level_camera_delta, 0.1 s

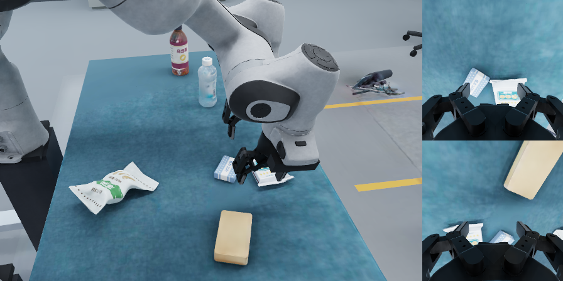R 109 563 574, -19 97 16, -96 -15 -25, 85. L 98 564 729, -8 97 -23, 98 12 16, 85. Camera 642, 0 62 78, 100 0 0

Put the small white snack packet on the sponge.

R524500510501496493460 L509501509504500489460
